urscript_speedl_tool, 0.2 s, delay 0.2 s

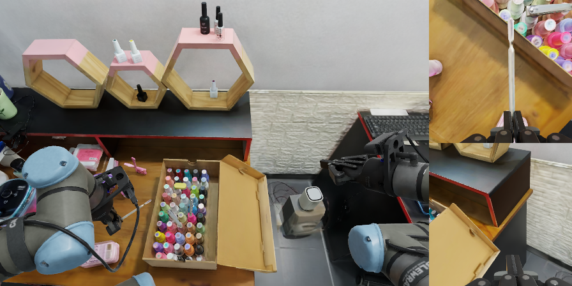R 295 545 325, -48 64 60, 83 12 54, 0. L -279 637 204, 3 100 2, 60 0 -80, 5. Camera 797, -1 81 59, 100 1 0

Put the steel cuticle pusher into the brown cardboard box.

speedl(in_tool([-0.160, -0.010, 0.209, 0.57, 0.40, -0.48]), a=5) # right
rq_move(255) # right
speedl(in_tool([0.151, 0.081, 0.033, -0.03, 0.00, 0.99]), a=5) # left
rq_move(255) # left
